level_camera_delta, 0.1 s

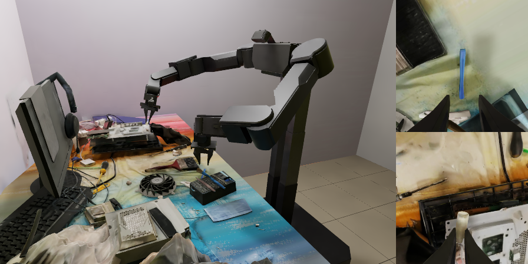R -260 386 1211, -16 92 -35, -96 -22 -14, 9. L 26 484 948, 1 100 8, 99 0 -16, 33. Camera 548, 0 34 94, 100 0 0

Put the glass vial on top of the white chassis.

R477501517501499502491 L500500500500500500501
